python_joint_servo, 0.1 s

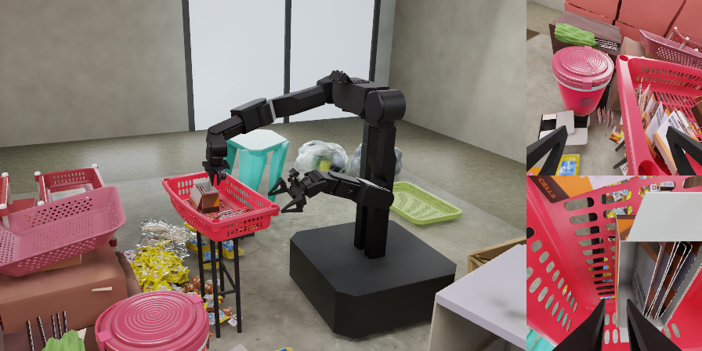R joints -76 2 86 -23 -48 67 67, 595 -99 94, 4 -20 -98, 100 4 3, 21. L joints 0 2 7 112 13 6 -43, 448 240 127, 94 3 -35, 14 -95 27, 99. Camera 1013 1695 797, -31 -89 -34, -94 33 0
right.servo_j([-1.330, 0.031, 1.497, -0.399, -0.846, 1.162, 1.174])
right.gripper.move(0.021)
left.servo_j([0.000, 0.034, 0.126, 1.961, 0.225, 0.099, -0.747])
left.gripper.move(0.099)

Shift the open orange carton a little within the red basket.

right.servo_j([-1.322, -0.004, 1.528, -0.332, -0.782, 1.175, 1.098])
right.gripper.move(0.022)
